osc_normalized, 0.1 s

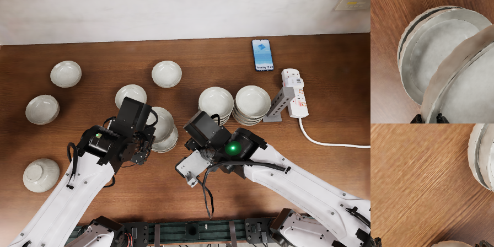R 231 -14 141, 25 25 -93, 66 66 36, 52. L 257 136 160, 31 -13 -94, 87 -37 33, 10. Camera 66 24 793, 36 0 -93, -4 -100 -1

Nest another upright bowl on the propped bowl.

[0.000, 0.000, 0.000, 0.000, 0.000, 0.000, -0.11, 0.007, -0.011, -0.057, -0.006, 0.002, -0.001, 1.00]
